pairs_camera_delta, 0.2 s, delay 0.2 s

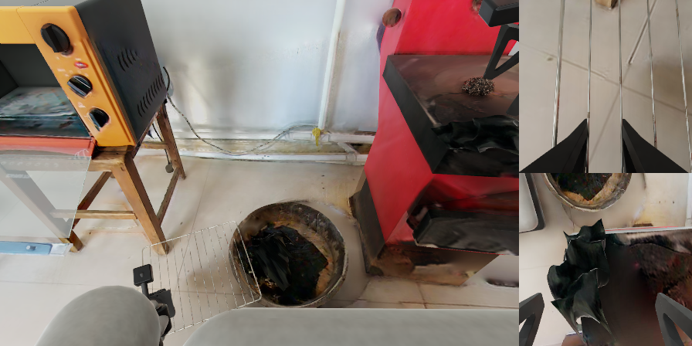R 365 -125 381, -17 58 80, 17 -78 60, 89. L -283 353 717, -19 17 97, 94 -24 23, 26. Base. Camera 865, -1 -71 -70

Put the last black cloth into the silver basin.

R: position x=+27 y=+7 z=-13 rotation rx=-0.4 ry=+0.5 rz=+1.5 grip=+1 | L: position x=+0 y=+0 z=+0 rotation rx=-0.1 ry=+0.0 rz=+0.0 grip=-26 | base forward=+0 left=+0 turn_left=-0.1
